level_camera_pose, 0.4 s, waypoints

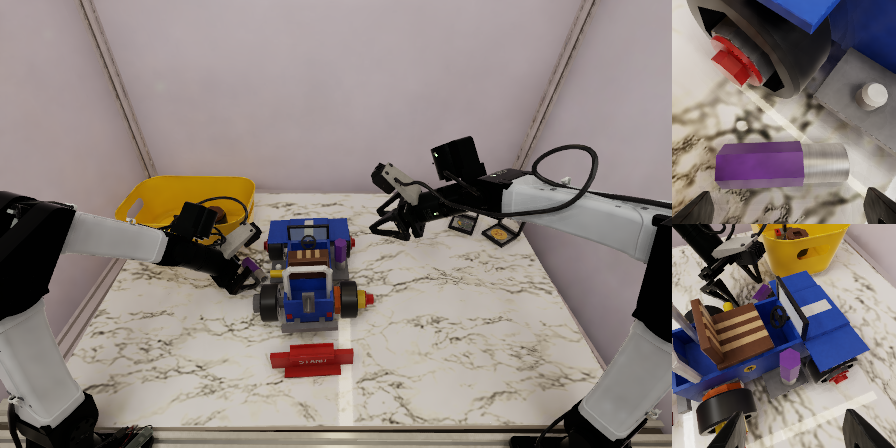R 94 435 526, -79 54 28, 34 0 94, 56. L -217 614 540, 47 78 42, 67 -1 -74, 93. Camera 647, 1 65 76, 100 -1 0
R523609381421554528534500594056 L446654385547578542567499426093

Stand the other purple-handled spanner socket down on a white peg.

L448655388547576544568500427094
